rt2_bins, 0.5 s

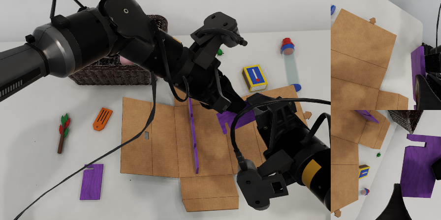R 219 -124 231, 85 25 -46, 35 38 85, 56. L 242 -88 235, -17 -75 -64, -85 -21 48, 4. Camera 6 11 625, 50 4 -86, -1 -100 -5

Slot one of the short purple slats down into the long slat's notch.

0 119 139 114 97 133 147 134 147 135 99 146 101 111 255
